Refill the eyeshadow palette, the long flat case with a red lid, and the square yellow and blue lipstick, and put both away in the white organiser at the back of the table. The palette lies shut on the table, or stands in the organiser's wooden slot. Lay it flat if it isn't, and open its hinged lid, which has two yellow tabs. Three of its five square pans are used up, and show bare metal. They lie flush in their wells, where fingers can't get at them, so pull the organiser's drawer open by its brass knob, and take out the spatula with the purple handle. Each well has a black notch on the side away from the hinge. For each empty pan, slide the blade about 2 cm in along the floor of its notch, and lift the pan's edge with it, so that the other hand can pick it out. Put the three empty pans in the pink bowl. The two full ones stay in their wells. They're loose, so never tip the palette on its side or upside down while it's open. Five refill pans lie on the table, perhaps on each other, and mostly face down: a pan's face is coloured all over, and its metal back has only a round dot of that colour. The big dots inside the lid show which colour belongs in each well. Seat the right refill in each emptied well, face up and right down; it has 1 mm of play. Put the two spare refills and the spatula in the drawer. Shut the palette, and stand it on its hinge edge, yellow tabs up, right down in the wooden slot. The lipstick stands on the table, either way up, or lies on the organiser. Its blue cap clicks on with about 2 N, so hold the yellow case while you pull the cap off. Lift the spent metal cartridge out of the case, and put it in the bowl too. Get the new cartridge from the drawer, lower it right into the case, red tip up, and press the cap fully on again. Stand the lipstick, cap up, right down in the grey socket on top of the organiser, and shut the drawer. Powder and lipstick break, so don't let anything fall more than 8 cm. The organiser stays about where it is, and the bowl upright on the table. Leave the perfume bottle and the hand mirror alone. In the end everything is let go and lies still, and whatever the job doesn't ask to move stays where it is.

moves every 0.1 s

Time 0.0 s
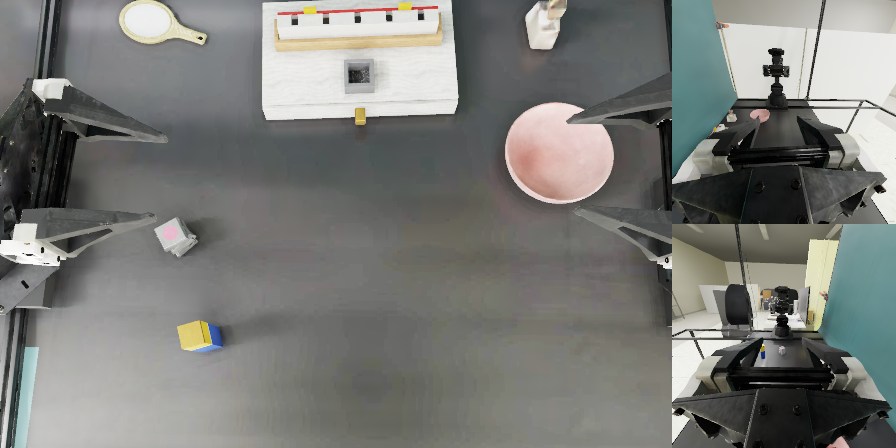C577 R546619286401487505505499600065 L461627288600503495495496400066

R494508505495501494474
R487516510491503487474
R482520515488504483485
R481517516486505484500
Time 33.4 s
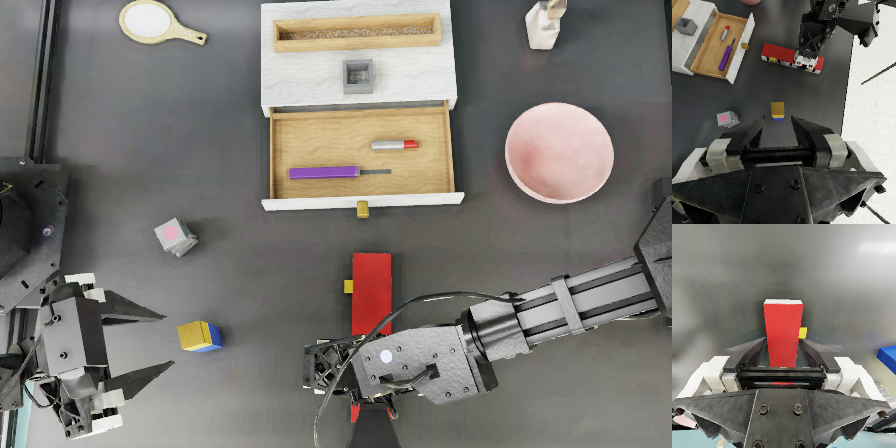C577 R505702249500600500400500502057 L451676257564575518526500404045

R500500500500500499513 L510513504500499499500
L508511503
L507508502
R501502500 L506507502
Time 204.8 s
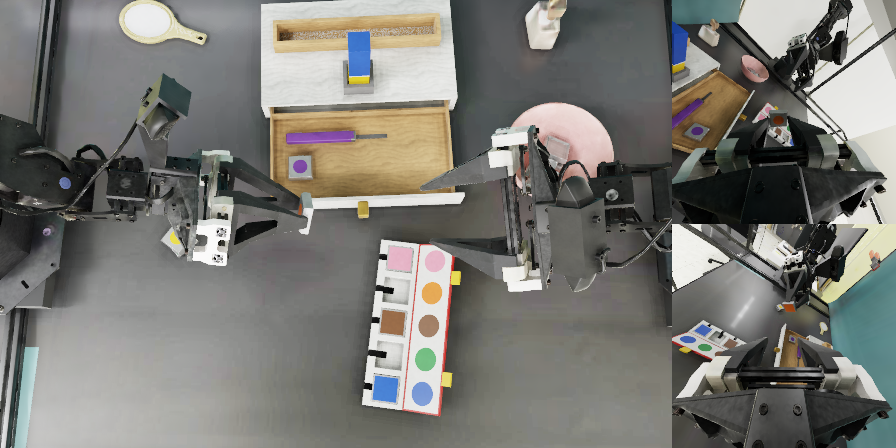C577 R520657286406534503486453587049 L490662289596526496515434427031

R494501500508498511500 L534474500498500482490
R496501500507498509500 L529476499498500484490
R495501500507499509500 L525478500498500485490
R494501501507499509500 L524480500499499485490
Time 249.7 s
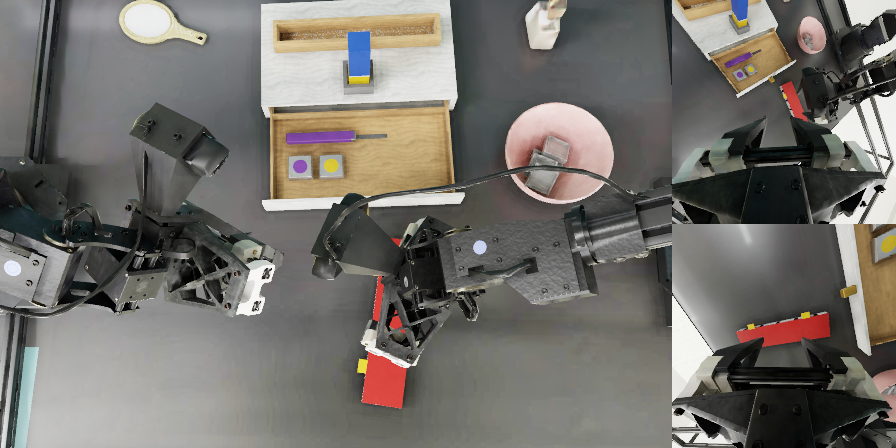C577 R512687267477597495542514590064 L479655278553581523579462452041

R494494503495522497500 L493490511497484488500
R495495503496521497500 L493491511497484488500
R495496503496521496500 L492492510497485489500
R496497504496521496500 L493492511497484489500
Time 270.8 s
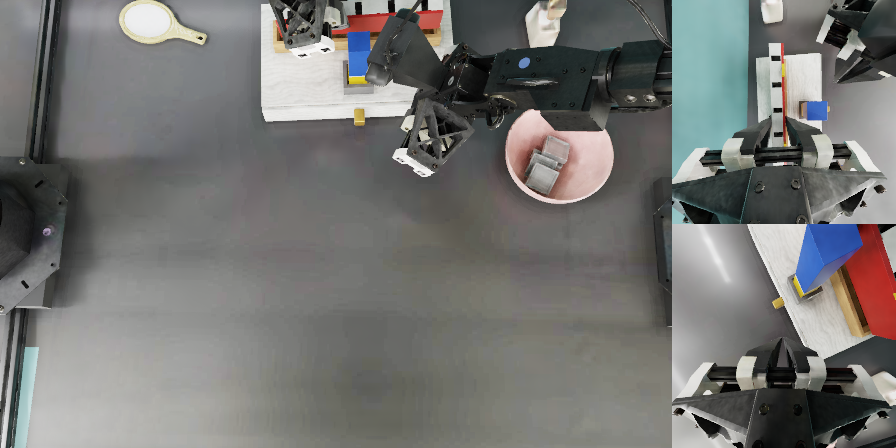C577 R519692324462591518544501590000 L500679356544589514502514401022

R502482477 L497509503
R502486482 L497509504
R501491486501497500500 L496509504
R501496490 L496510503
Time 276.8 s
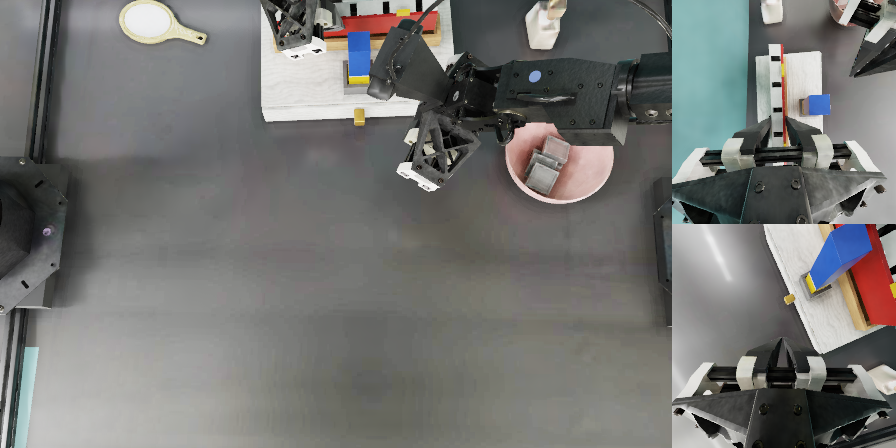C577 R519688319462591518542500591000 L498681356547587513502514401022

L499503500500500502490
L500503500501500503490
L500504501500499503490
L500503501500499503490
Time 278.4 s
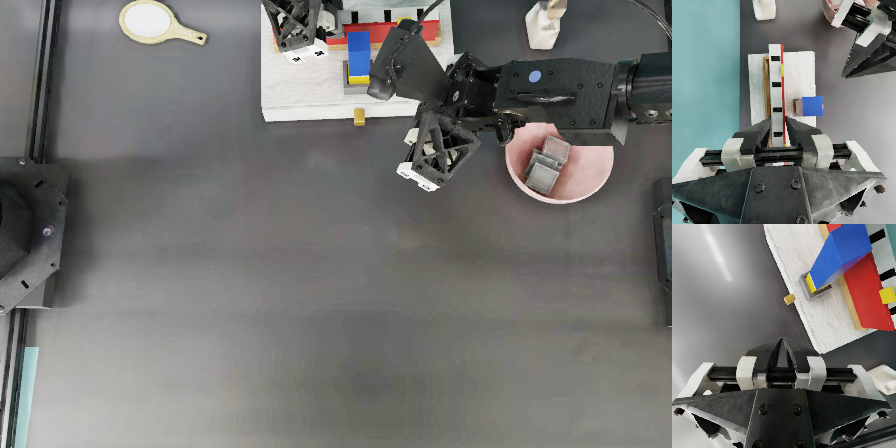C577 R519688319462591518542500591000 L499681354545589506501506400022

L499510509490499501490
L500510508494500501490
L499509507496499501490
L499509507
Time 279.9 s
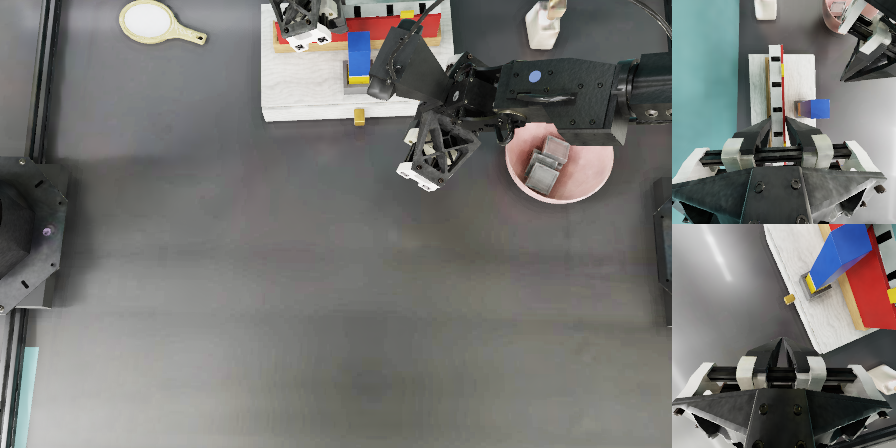C577 R519688319462591518542500591000 L499681355546589500502499400022

L496508504497500501490
L496507505497500501490
L496507505497500502490
L496507505497500502490
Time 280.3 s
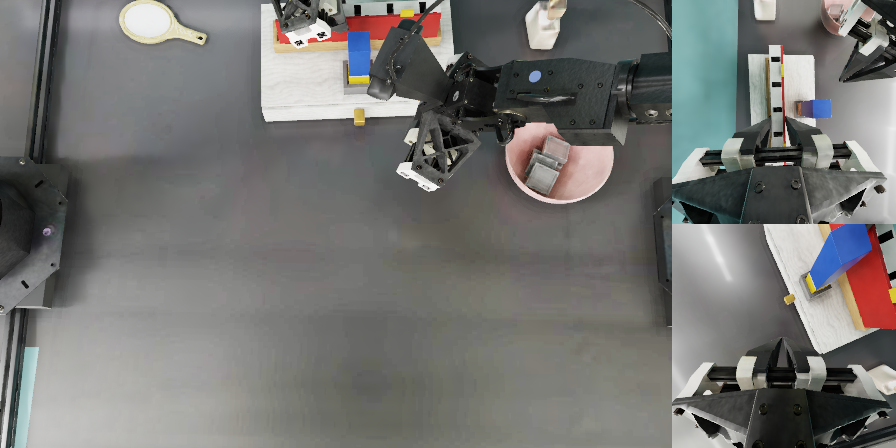C577 R519688319462591518542500591000 L500681356546589497502495400022

L495507505497500501490
L495507505
L495507506
L495507506498499502490
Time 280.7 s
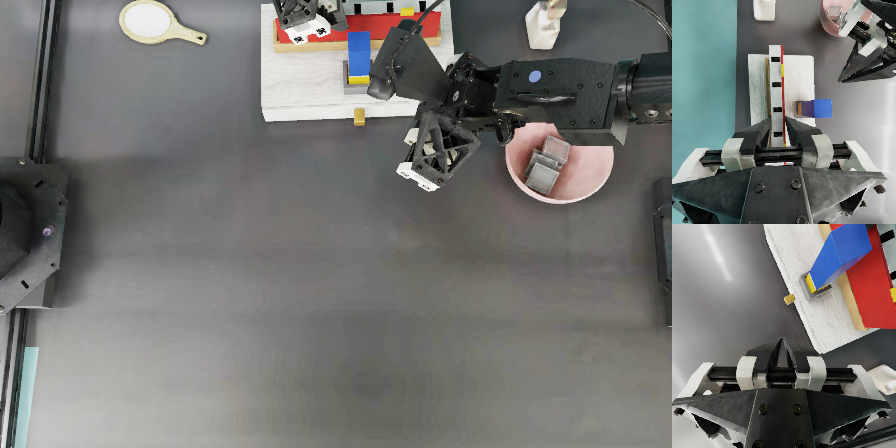C577 R519688319462591518542500591000 L500681356546588494501493400022

L495507507
L495507507
L495508507
L495508507498499502490
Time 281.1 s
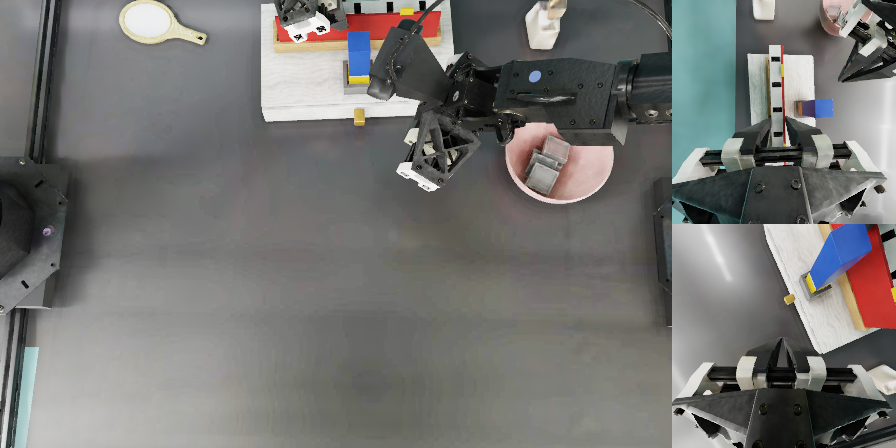C577 R519688319462591518542500591000 L500681356546589493500492400022

L495507508
L495507507
L495508506
L495507507
L495507506
L495508506
L495508506
L495507505
L495507506
L495506507500497501490
L495506507
L495506507500497501490
L495506507500497501490
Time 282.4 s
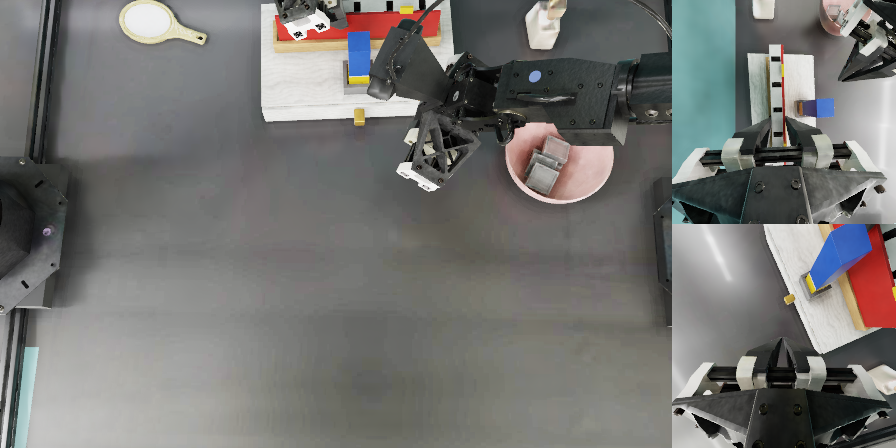C577 R519688319462591518542500591000 L499681357546589492500492400022

L495506507500496500490
L495505506500496500490
L495503504
L496502504
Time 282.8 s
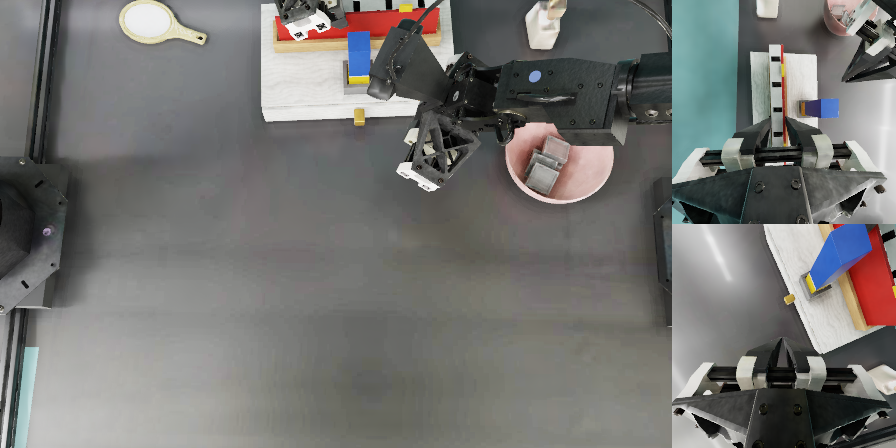C577 R519688319462591518542500591000 L499683358546589493502492400022

L495502504
L496501504
L496500504
L497499504
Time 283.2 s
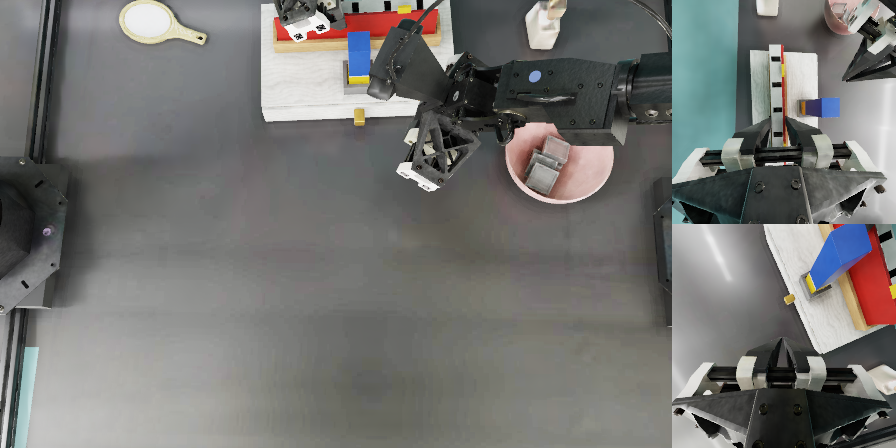C577 R519688319462591518542500591000 L499683357546589494502491400022

L497499504
L498499504
L499498503
L500500502
L500502500502500500490
L500505499503500500490
L501506499504500500490
L501505498504501501490
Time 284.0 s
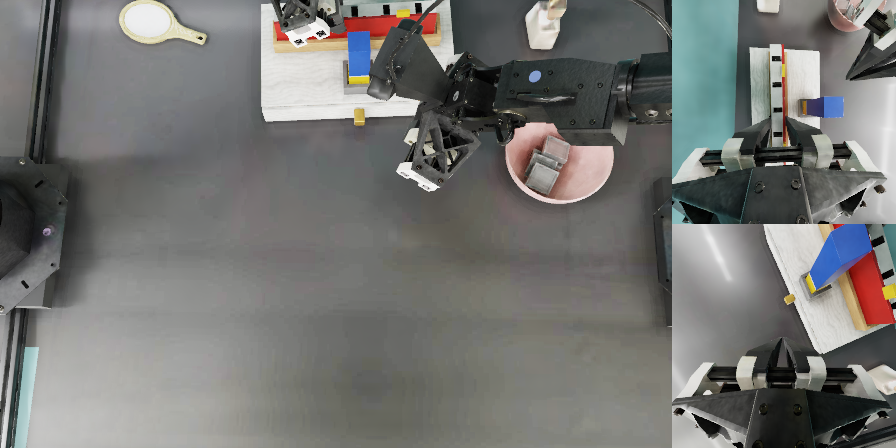C577 R519688319462591518542500591000 L499685357545589496503494400022

L501504498504501500490
L502505497504501500490
L502505497505501500490
L502503497503501501490
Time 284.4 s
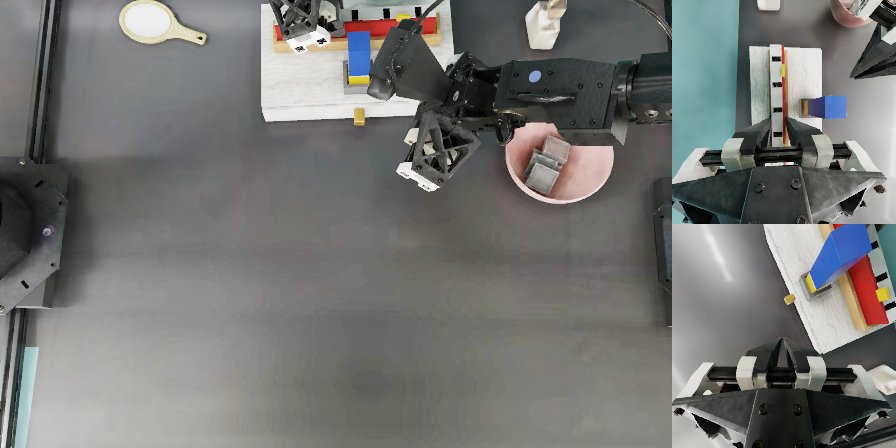C577 R519688319462591518542500591000 L499686357545589499503498400022

L502502497
L501502497
L501502498
L501501498
L501501498
L501502497
L502501497
L501502497
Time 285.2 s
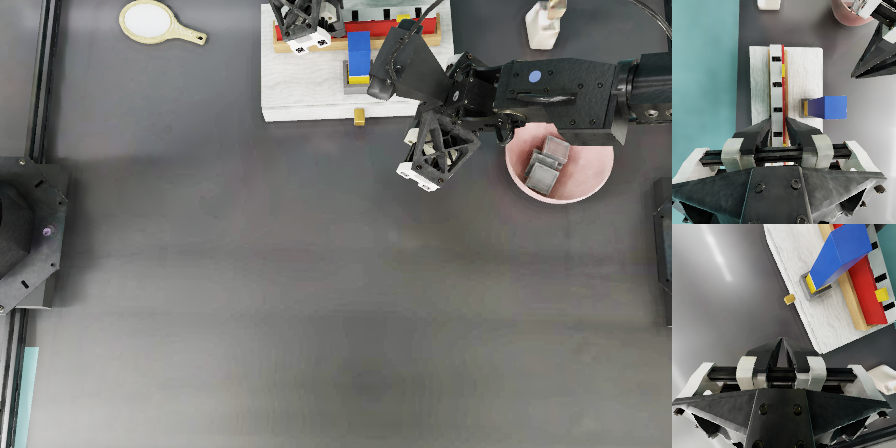C577 R519688319462591518542500591000 L499687357545589500503498400022

R500500500499500500540 L501502497501501500516
R500500501499500500540 L501501496501501500516
R500500501500500500529 L501502495501501500512
R500500501500500500510 L504501490500503501500
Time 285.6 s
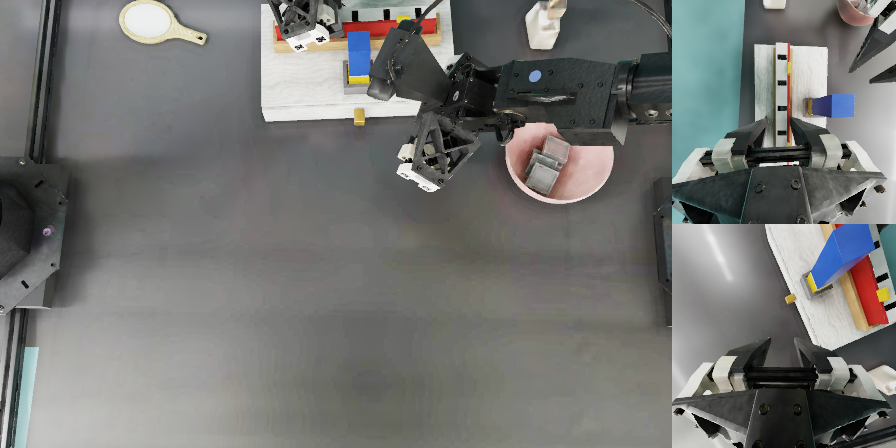C577 R519688319462591517542501591038 L498687359545589502505499400037

L502486491500503501500
L500473491500503500500
L502473492
L502470492501503498500
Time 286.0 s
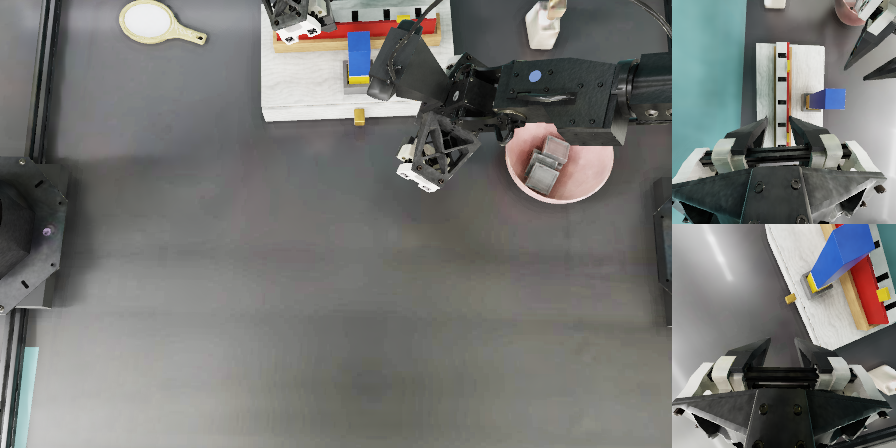C577 R519688319461591517542501591039 L495682359544590501505499400037

L500472492501503499500
L499472492500503499500
L501475491500503499500
L503478490501503499500
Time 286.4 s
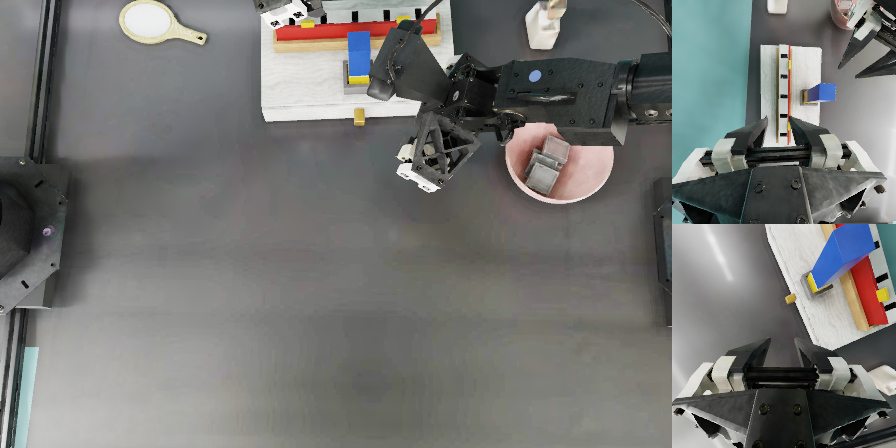C577 R519688319461591517542501591039 L492675360544590501506499400037

L506484489501503499500
L507486489500504499500
L506487489500504499500
L505486489500504498500
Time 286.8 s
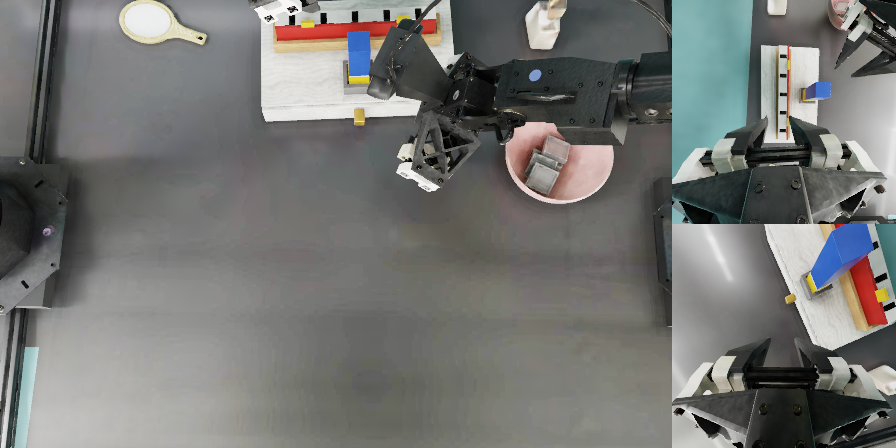C577 R519688319461591517542501591039 L491672360544590501506499400037

L506485490501504498500
L506486489500503499500
L506490489500504499500
L507492489500504499500
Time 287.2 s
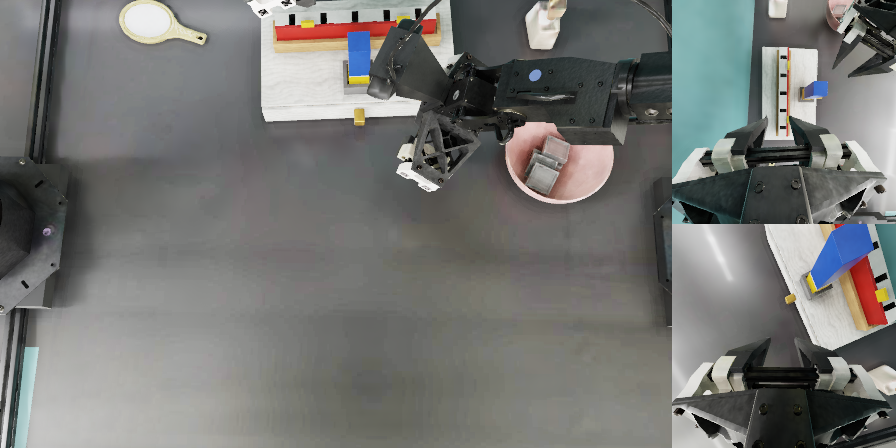C577 R519688319461591517542501591039 L490670360544590501506499400037

L509493489501503499500
L509493489501504499500
L509494489501504499500
L510495488500504499500
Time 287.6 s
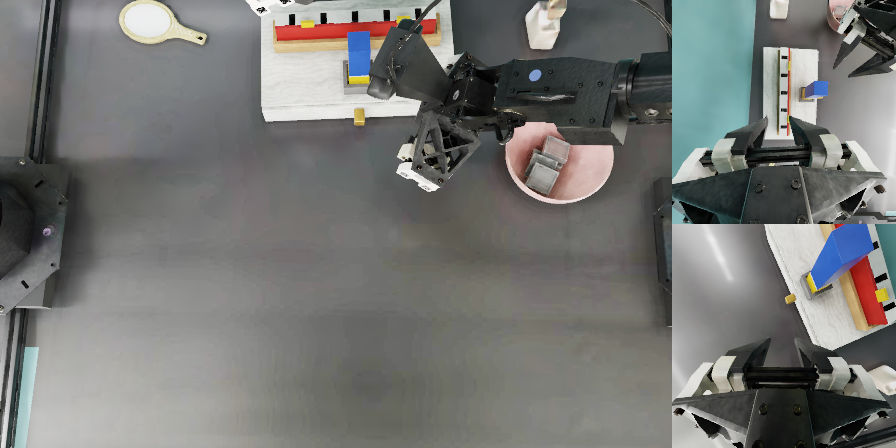C577 R519688319461591517542501591039 L489669360544590502506499400037

L509495489500503499500
L508496491500503499500
L504498495
L502498498
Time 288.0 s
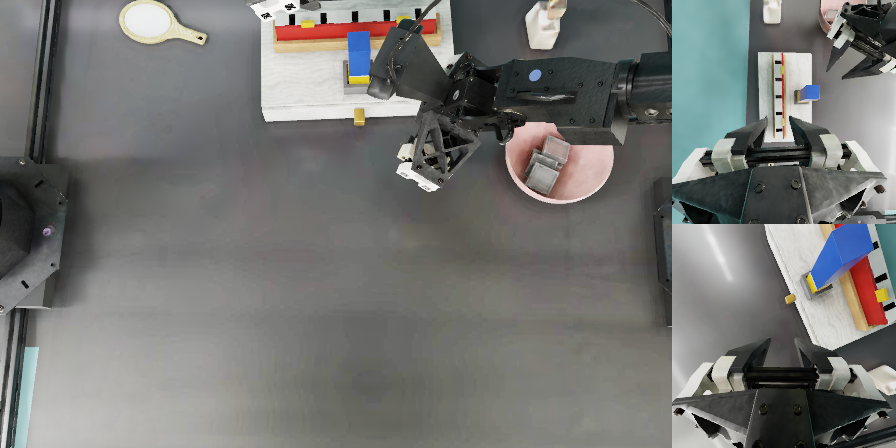C577 R519688319461591517542501591039 L491668357545589500503499400037

hold
hold
hold
hold
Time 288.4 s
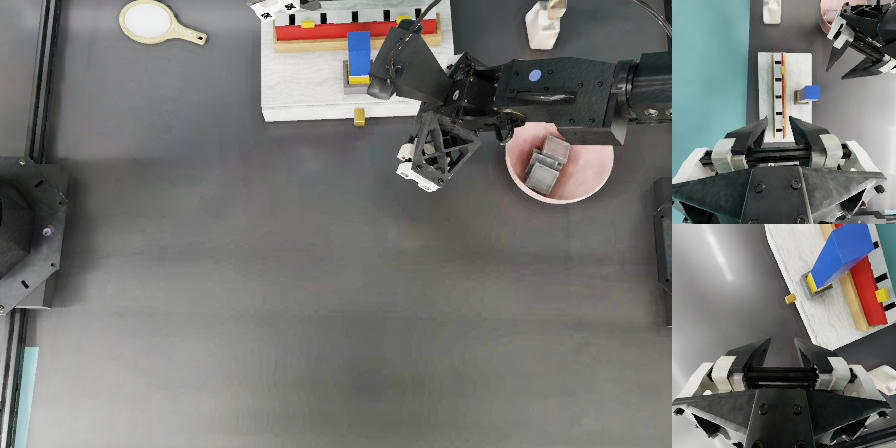C577 R519688319461591517542501591039 L492668357545589500503499400037

hold
hold
hold
hold
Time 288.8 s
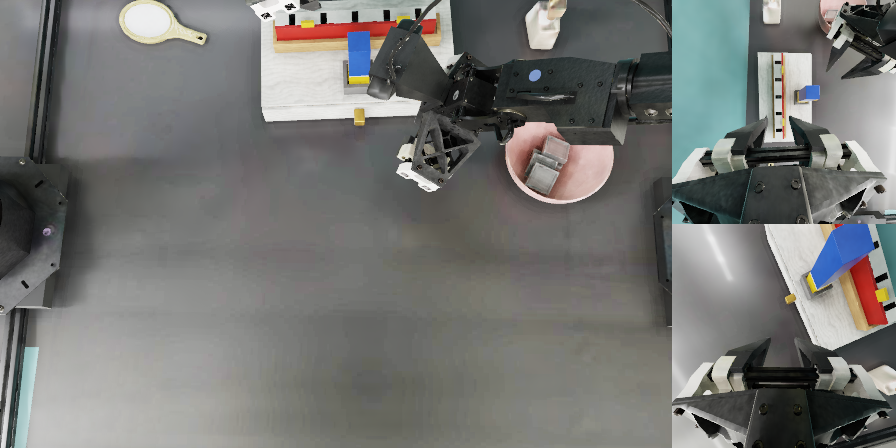C577 R519688319461591517542501591039 L491668357545589500503499400037

hold
hold
hold
hold
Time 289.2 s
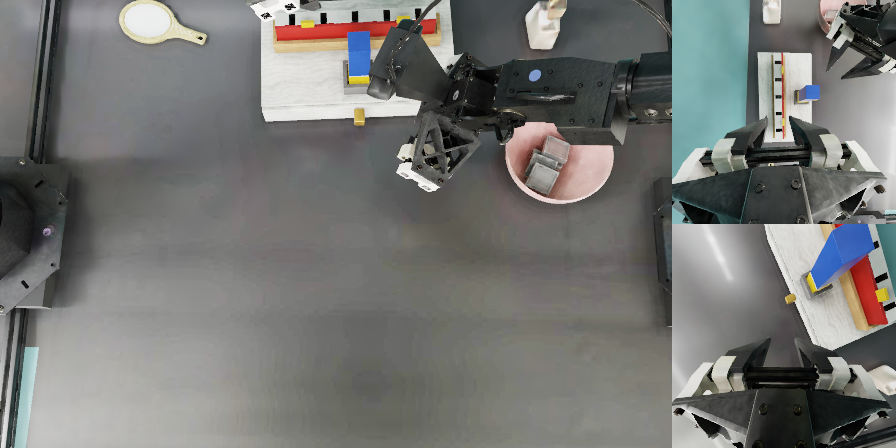C577 R519688319462591517542501591039 L491668357545589500503499400037

done
